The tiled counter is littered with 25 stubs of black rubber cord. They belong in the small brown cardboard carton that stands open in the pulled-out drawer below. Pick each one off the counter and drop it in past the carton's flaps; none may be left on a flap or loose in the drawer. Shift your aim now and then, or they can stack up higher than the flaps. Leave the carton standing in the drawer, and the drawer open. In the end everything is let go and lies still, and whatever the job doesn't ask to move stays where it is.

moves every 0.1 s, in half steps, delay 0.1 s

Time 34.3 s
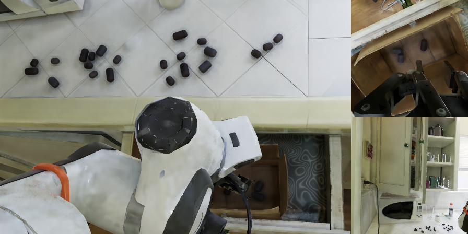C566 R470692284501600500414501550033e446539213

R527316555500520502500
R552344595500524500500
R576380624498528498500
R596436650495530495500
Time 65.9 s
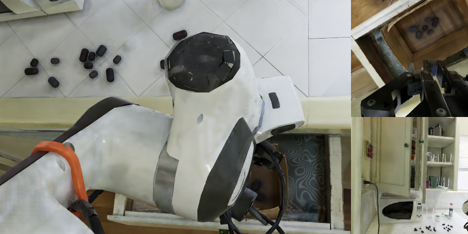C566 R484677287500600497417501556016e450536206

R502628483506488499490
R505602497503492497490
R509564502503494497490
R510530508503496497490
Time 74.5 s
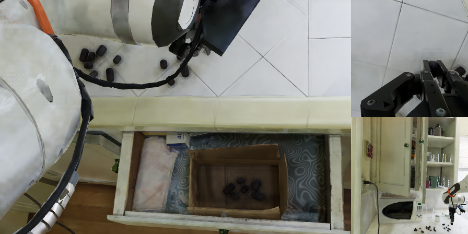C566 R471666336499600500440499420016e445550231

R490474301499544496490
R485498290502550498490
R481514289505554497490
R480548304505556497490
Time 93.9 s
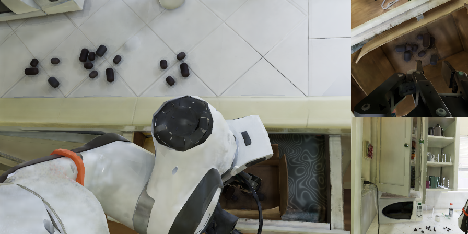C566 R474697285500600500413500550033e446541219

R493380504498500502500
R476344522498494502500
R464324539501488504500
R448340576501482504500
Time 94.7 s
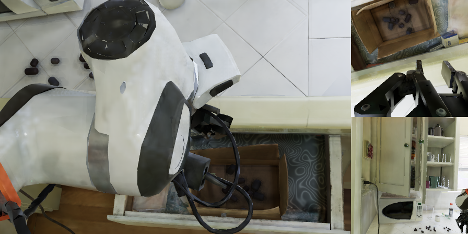C566 R465661301499600503407498535033e448534199

R423520676491474496500
R433540663491478496500
R440550649491482498500
R453560617492486500500
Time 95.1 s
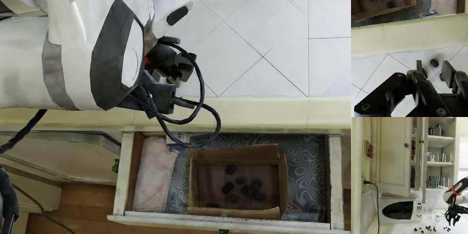C566 R454659322500600503403499524033e442539214

R463566590494490499500
R476566559494494499500
R484564537494496501500
R488554521
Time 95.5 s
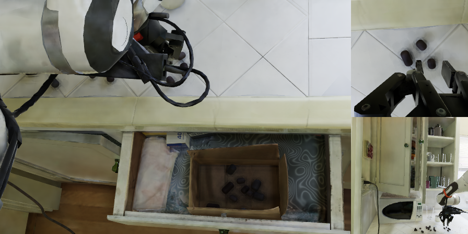C566 R449667333501600501402501519033e438546226

R491546514
R492536512
R491532512
R491526512
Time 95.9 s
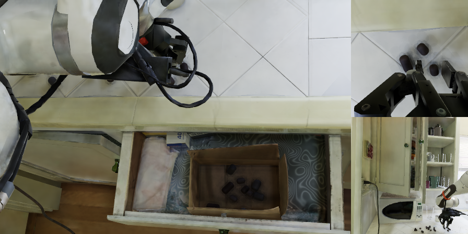C566 R450672332501600498402501518033e437549229

R489522513
R488518511
R488518511
R488516511
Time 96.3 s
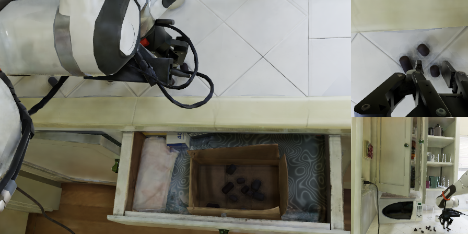C566 R450673333501600498402501518033e437549230

R492516510
R496512509
R497506507
R499500506
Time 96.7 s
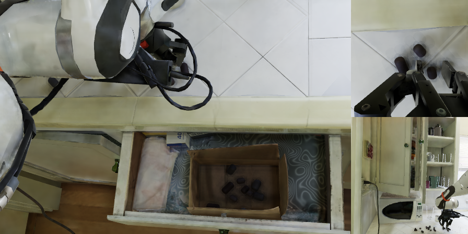C566 R448675333500600499402500518033e436550231

R499496506
R501498504
hold
hold
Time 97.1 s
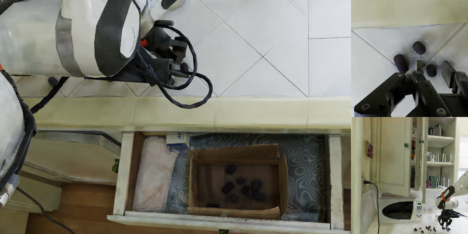C566 R448675334500600500402500518033e436550231

hold
hold
R500498498500500500467
R500498498500500500467
R500498498500500500471
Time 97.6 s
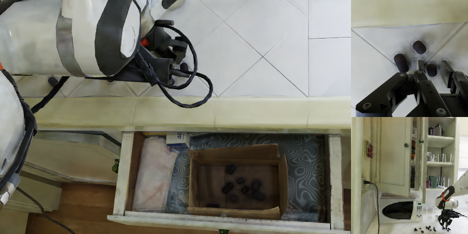C566 R448675334500600500402500518024e436550232

R500498498500500500481
R500484498500500500487
R500470498500500500487
R505444487500500500487
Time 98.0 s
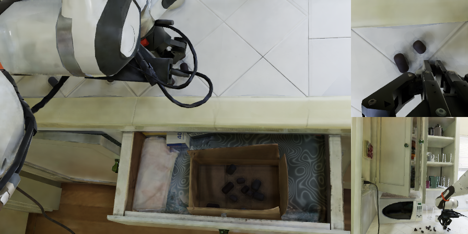C566 R448675335500600500402500518013e436550231

R512420473
R537416428
R562422385
R583448342
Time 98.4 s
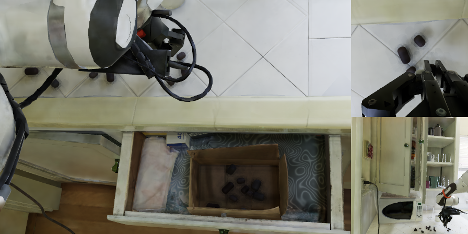C566 R450667334499600501402499518013e438547227

R591472313
R588494303
R585508304
R574542319
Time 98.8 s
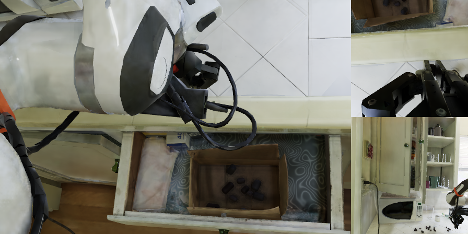C566 R465663312500600498402500519013e444538212

R563572334
R544614369
R529644401
R512648438
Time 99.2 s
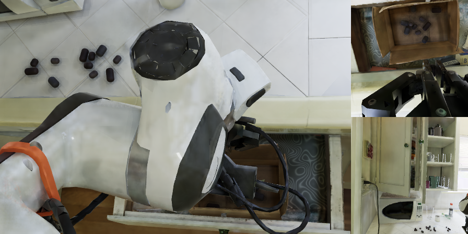C566 R476673290499600499402499519013e449535204

R507646466
R507618484
R507594494
R508556500
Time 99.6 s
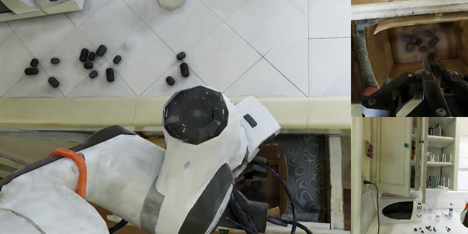C566 R476693284498600499402498519013e447540215

R507526505
R508506506
R505498505
R505498503
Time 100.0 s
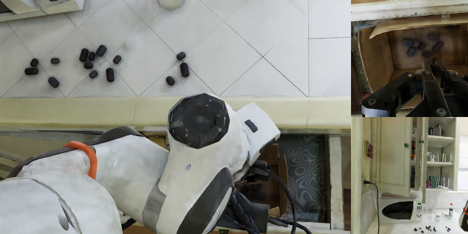C566 R477698284499600498402500518013e446543221

hold
hold
hold
hold
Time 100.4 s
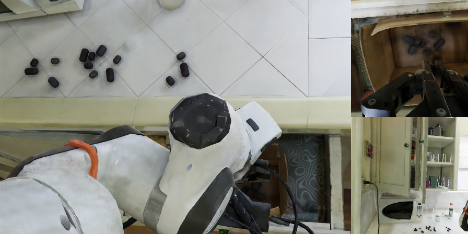C566 R478698285500600499402500518013e447543221

R499500496
R499500494
R499500496
hold
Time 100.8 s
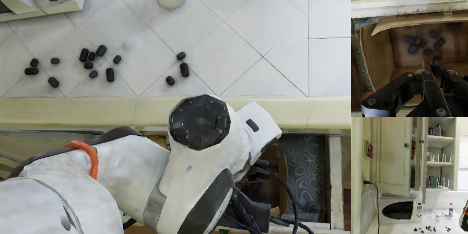C566 R478698284500600500402500518013e447543221

hold
hold
hold
R498498500500500500529
R498498500500500500529
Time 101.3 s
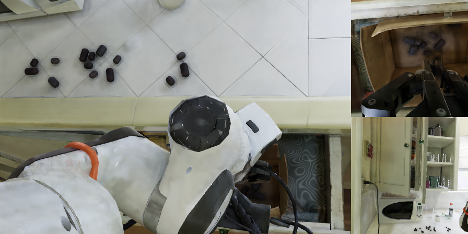C566 R478698284500600500402500518014e447543221

R498478500500500500528
R498460500500500500519
R497412503500506500510
R492372502498514500500
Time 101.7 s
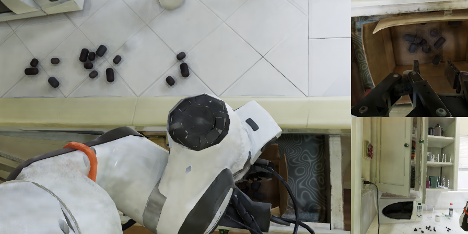C566 R478696285501600501401500517042e447542219

R473338518497534503500
R459318534499550504500
R440338569498564502500
R430366596496574501500
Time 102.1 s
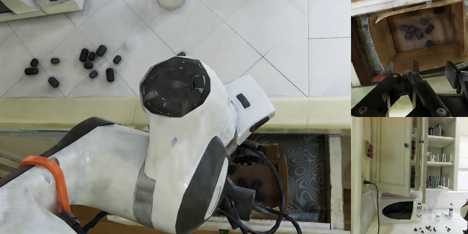C566 R475676290500600502405499531043e449536205

R421416623494578499500
R418460642491578496500
R416502653489572496500
R419532656487568497500
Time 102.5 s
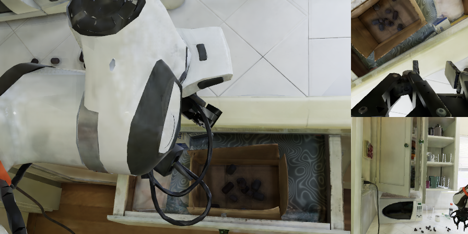C566 R462659307498600505422495563043e447535202

R438562631487552495500
R457582606487538495500
R479584562488524494500
R495576532491516496500
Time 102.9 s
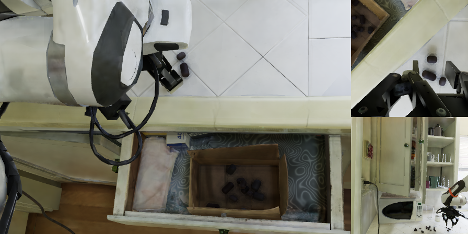C566 R452665324498600503438496579043e440541218

R503556512493512495500
R503538503495510497500
R501522504498508498500
R499512506498508498500
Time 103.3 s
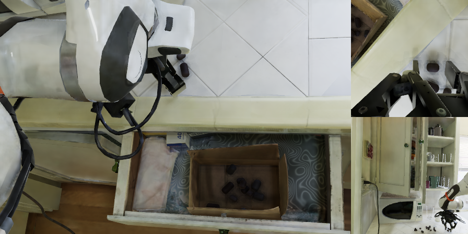C566 R452673325499600500441500581043e438545225

R499508506500506498500
R499508506500506498500
R499508506498506498500
R499508504498506498500
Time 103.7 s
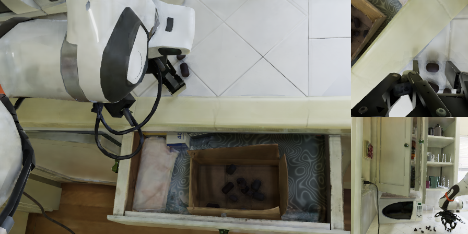C566 R452674326499600500441499581043e438546225

R499508504
R499506506
R499504506
R501502504
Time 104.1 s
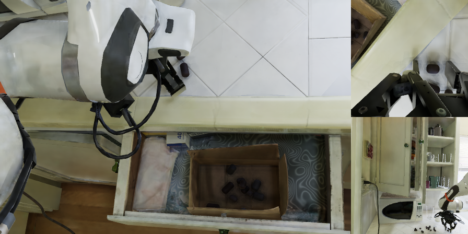C566 R451675326500600500443500582043e437546226

hold
hold
R500496498
R499496496
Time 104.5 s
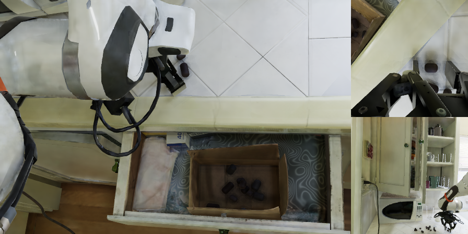C566 R452675327500600500443500582043e437547227

R499498496
R499498494
R501498496
R499498496
R500498498
hold
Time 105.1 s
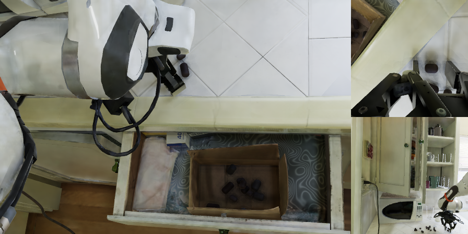C566 R451675326500600499443500582043e437547227

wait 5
R502498498500500500460
R502496498500500500460
R502496498500500500462
R502496500500500500472
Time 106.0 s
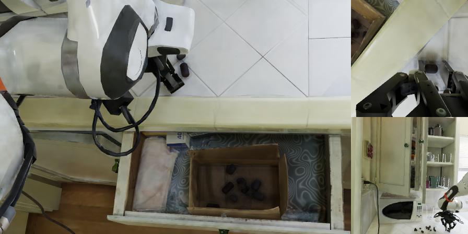C566 R451675326500600499443500582024e437547227

R502480500500500500481
R502466498500500500484
R511440485500498500484
R522420472500496498484
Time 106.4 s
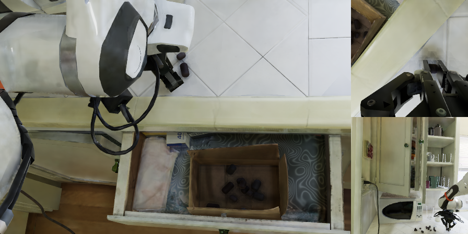C566 R451673326499600499443500582016e438546225

R555426428502486498490
R583440389502478500490
R603472349500466502490
R612494327501458504490
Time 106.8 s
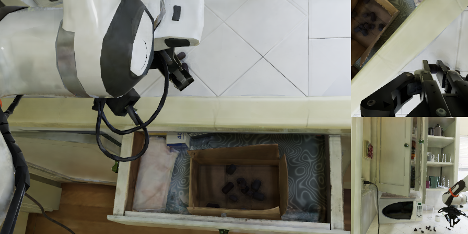C566 R460662319501600499439502579016e442540216

R608530328503454503490
R601560340507450503490
R575610372509452502490
R556646403508454500490
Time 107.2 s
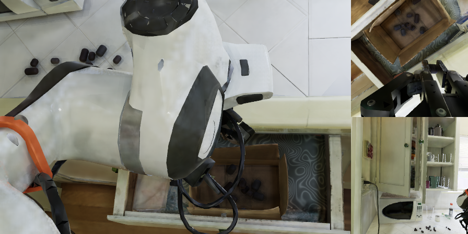C566 R478666295500600496425502566016e449535204

R532662441506466499490
R520666473503476497490
R518640496503484495490
R518614508503488493490
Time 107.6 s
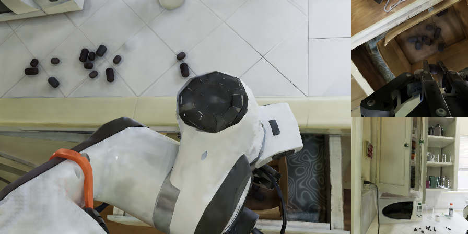C566 R482686283497600498416499554016e449538210

R519574512503492493490
R520540516505494495490
R518516516505496497490
R518506514506496499490
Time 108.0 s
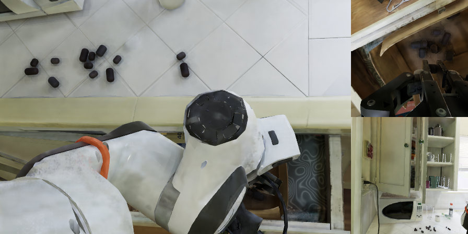C566 R482697283499600497415501552016e447543221

R515504513506496499490
R512506509506496499490
R512506508
R507506505
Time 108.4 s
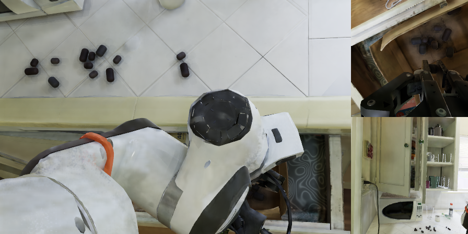C566 R483697284499600499414500551016e448543221

R504506501
R500504500
hold
hold
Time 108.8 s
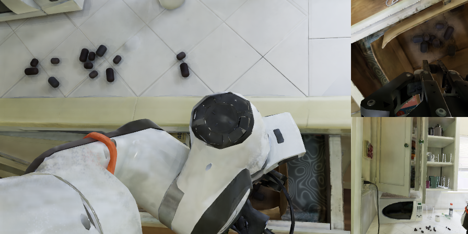C566 R484698285500600500414500550016e448543222

hold
hold
R500498500500500500517
R500498500500500500517
R500478500500500500517
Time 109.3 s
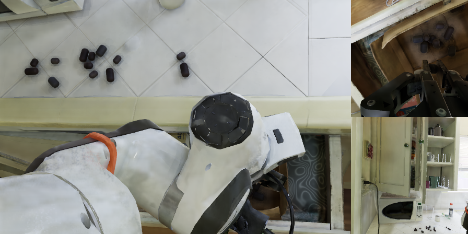C566 R484698285500600500414500550021e448543222

R500458500500500500508
R497410503500496500500
R491364504498490500500
R470330523498476502500
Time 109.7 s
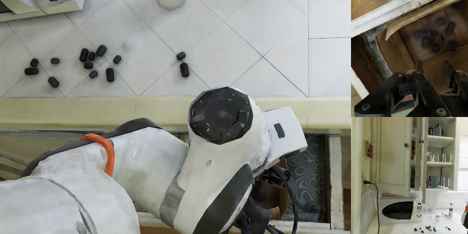C566 R486693286502600500412501548033e448542219

R454310539499464504500
R433334573497454505500
R422366598497446503500
R416420626494438499500
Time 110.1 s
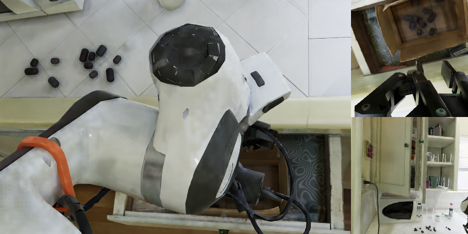C566 R480669296500600503405499531033e449536204

R416464644493436497500
R418504654491440496500
R423530659489446496500
R440558633488458494500
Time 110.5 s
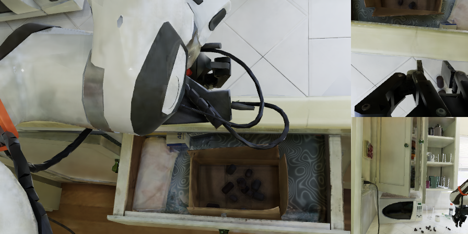C566 R466659316498600504400498500033e445538210

R457576608489470496500
R479578562491482496500
R496570528491492498500
R505550505496496499500
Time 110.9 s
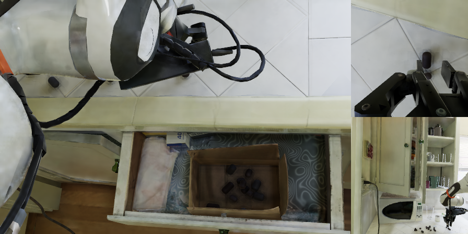C566 R458669331500600501401500485033e440546226

R507532496
R507514496
R503504497
R501500496
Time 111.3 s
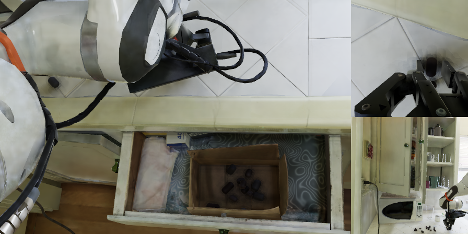C566 R458675331500600500401500483033e439549230

R501498496
R501498496
R501498496
R501498496
R499498496
R499498496
R499498496
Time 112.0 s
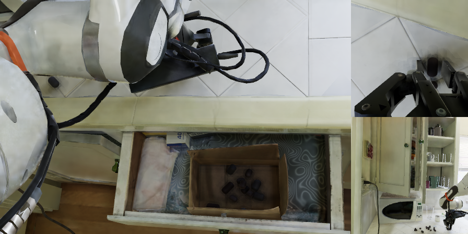C566 R459675331500600500401500483033e439549230

R499498496
R499496496
R499496496
R500496498
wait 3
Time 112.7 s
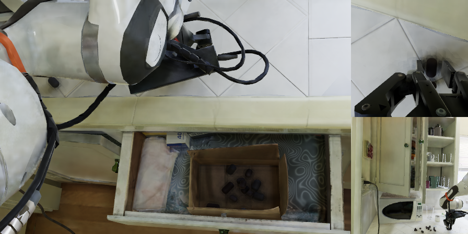C566 R458675331500600500401500483033e439549230

hold
hold
R502500500500500500467
R502500500500500500467
R502500500500500500472
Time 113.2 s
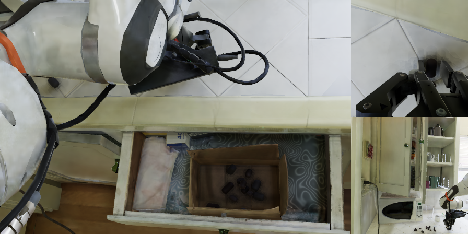C566 R458675331500600500401500483024e439549230

R500500500500500500481
R500484500500500500485
R500470500500500500485
R503444487498500500485
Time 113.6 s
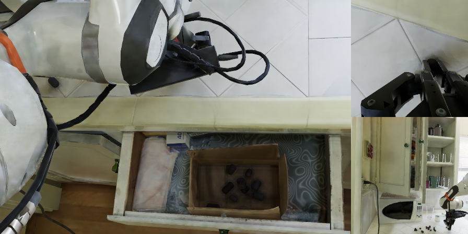C566 R458674331500600500401500483015e440548229

R507422470
R520424415
R531434368
R538464323
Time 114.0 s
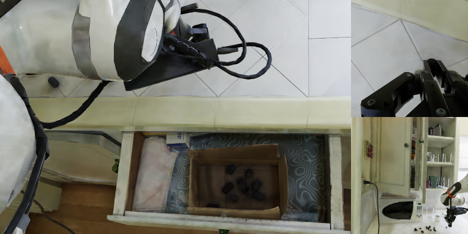C566 R460666328500600501402500482015e441544223

R538486298
R535528301
R531562314
R521610351
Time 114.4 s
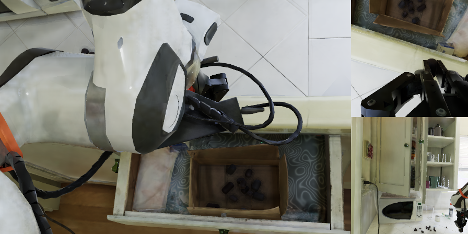C566 R467665302500600498402499482015e446536206

R515642388
R511652432
R511650467
R515624494
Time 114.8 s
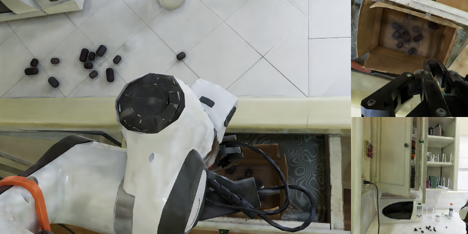C566 R468683284498600500402498483015e448536204

R516600509499502494490
R516564515
R515536519
R513516522
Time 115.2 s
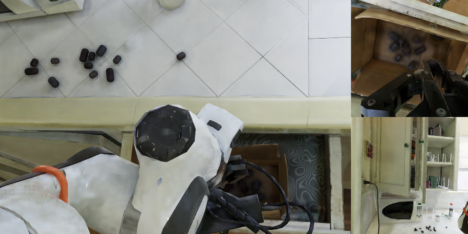C566 R468697282500600500401500483015e445540216

R513506522
R510504518
R510504516
R509506512
